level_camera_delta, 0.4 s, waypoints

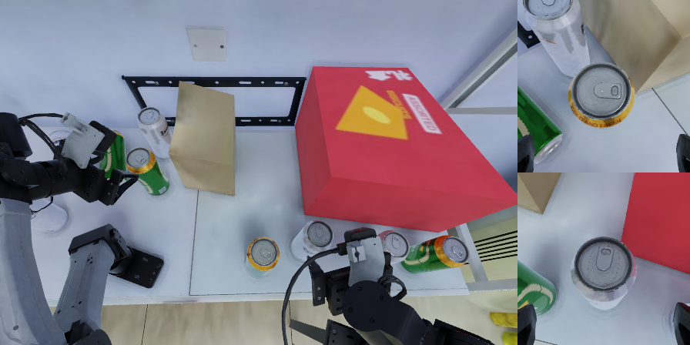R 170 494 77, -18 67 72, 97 0 24, 93. L -268 490 250, 35 75 57, 86 -1 -51, 93. Camera 693, 5 89 45, 100 -6 0

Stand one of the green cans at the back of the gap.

R500500500500500500499 L517579538495496501499
